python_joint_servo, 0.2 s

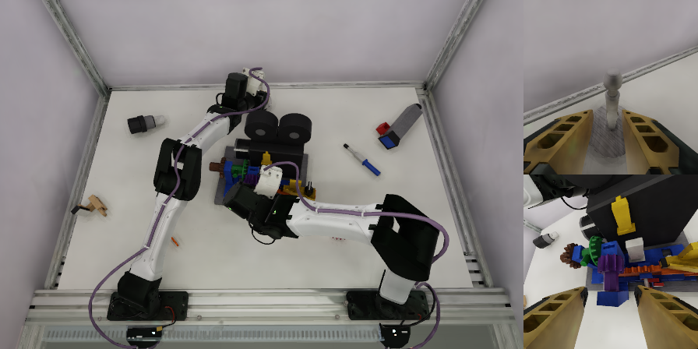R joints 64 99 65 -20 37 69, 270 31 122, 74 16 -65, -13 -92 -37, 58. L joints -22 155 131 -3 6 4, 664 22 73, 79 -42 -46, -47 -88 -1, 36. Camera -159 -4 966, 49 2 -87, 0 -100 -2
right.servo_j([1.123, 1.732, 1.128, -0.347, 0.653, 1.210])
right.gripper.move(0.058)
left.servo_j([-0.386, 2.705, 2.282, -0.045, 0.097, 0.065])
left.gripper.move(0.036)

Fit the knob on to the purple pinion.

right.gripper.move(0.059)
left.servo_j([-0.394, 2.711, 2.282, -0.085, 0.100, 0.062])
left.gripper.move(0.000)
